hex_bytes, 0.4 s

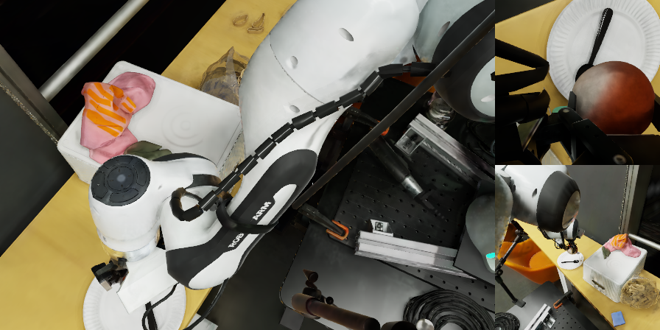R -211 775 130, -18 97 -14, -77 -23 -60, 68. Camera 945, 0 91 41, 100 0 0

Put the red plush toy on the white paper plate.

8999FEA2580082E745AE7
